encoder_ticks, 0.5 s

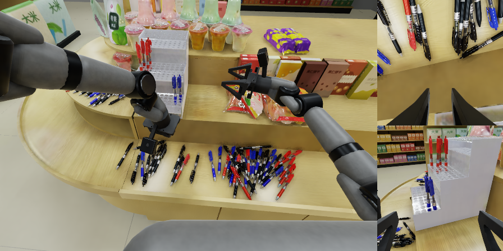R joints -16 29 -10 -95 33 6 -57, 623 -74 325, 38 93 0, 93 -38 -1, 89. L joints -80 35 -97 -83 -69 -35 -20, 500 137 176, 28 -7 -96, 35 94 3, 24. Torso joints 539. Base. Camera 65 59 663, 70 0 -72, 0 -100 0
1871,2381,1933,968,2428,2114,1403,89,1139,2446,944,1109,1259,1654,1822,24,539,0,0,2048

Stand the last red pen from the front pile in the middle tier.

1871,2381,1933,968,2428,2114,1403,89,1213,2298,983,1281,1305,1501,1792,25,539,0,0,2048
